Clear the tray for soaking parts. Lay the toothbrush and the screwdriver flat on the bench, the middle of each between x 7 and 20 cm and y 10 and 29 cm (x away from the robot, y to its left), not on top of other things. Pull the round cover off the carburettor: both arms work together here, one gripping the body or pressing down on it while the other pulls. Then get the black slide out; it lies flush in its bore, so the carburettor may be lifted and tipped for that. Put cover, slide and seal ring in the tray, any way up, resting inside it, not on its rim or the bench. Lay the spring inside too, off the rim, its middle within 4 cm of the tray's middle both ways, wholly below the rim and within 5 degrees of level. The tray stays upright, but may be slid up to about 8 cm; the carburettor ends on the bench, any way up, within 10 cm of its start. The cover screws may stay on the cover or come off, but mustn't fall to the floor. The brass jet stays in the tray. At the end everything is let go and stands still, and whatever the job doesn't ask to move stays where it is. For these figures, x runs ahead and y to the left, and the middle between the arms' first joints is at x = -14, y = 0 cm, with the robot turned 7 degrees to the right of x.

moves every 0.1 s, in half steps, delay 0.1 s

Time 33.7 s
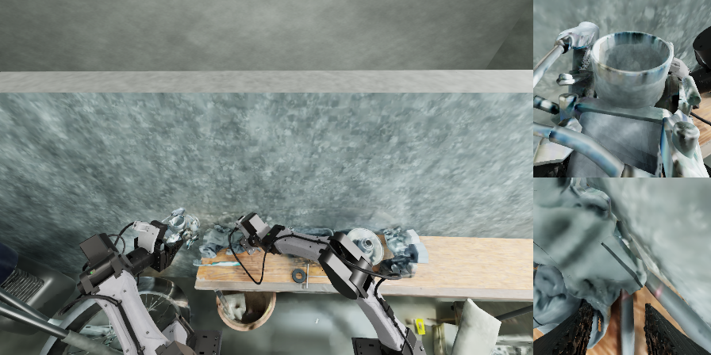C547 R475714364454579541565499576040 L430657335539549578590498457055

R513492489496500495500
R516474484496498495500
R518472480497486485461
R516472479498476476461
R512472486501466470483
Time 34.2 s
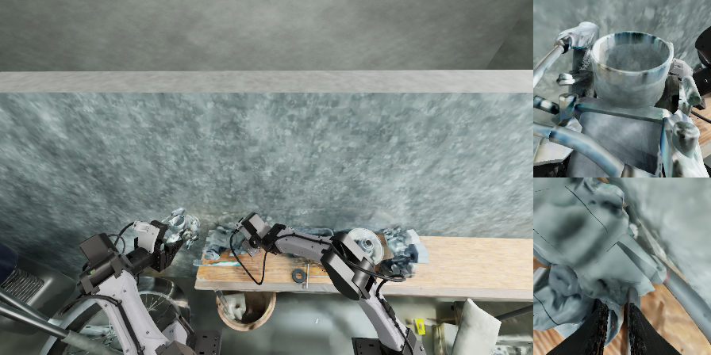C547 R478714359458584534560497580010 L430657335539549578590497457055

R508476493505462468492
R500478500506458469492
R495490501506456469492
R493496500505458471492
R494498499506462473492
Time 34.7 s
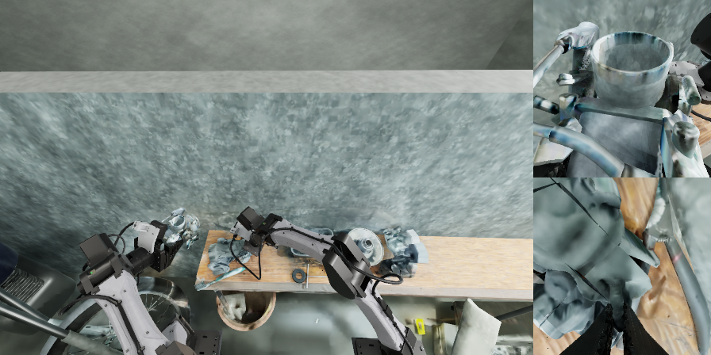C547 R482711355473594522536489593010 L430657335539549578590498457055

R492496502506470481492
R492496507508478486492
R488496514508486493492
R486498520510494499492
R483498525511498504492
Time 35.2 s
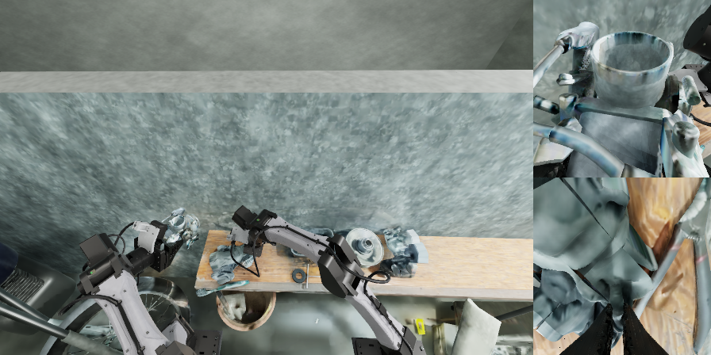C547 R483711352480597515519489597010 L430657335539549578590497457055

R480498528513502505492
R480498528512502507492
R480496528512502507492
R482496524510502506492
R483496522510504506492
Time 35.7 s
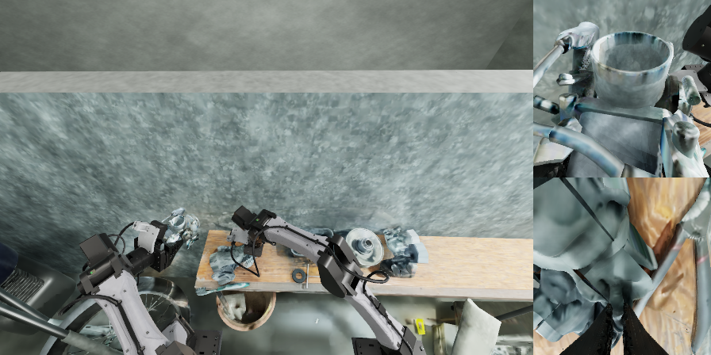C547 R483711352481597516518487597010 L430657335539549578590497457055

R485496519508504507492
R488496514506502506492
R491496508
R495496504
hold
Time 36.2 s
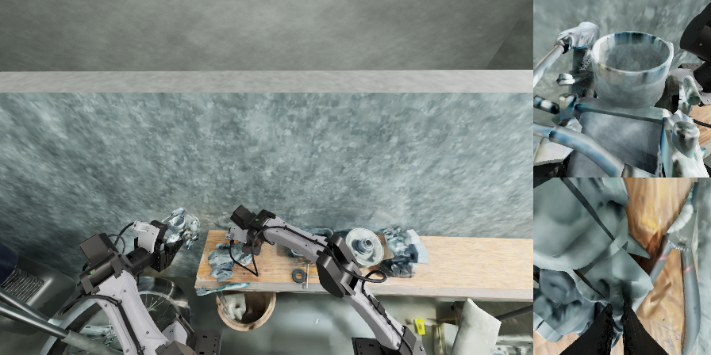C547 R481711355479596520519484597010 L430657335539549578590497457055

hold
hold
hold
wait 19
R496496502497506505492
R494494503496512511492
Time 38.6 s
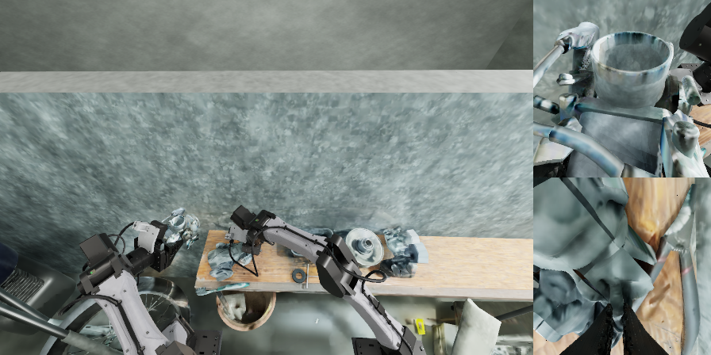C547 R481711355479596520520484597010 L430657335539549578590497457055

R490494506495518518492
R484490504494520522492
R480484507494520527492
R477482512495522529492
R476480514495522529492
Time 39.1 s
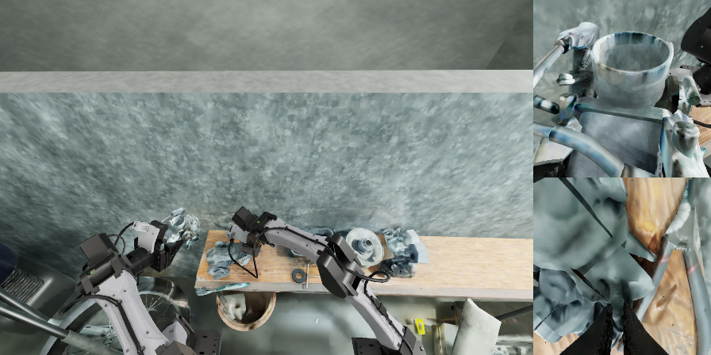C547 R480713354474594520532489594010 L430657335539549578590497457055

R474476517496522530492
R471474518497522529492
R470472520499522530492
R465472524502522529492
R464472526505520528492
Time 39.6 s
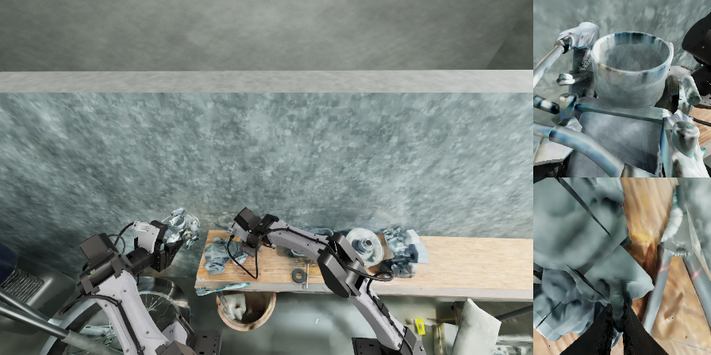C547 R477714355466592521545496589010 L430657335539549578590497457055

R461474528507520527492
R456476528508520526492
R455478527509518524492
R457480526511516520492
R460486525511514518492
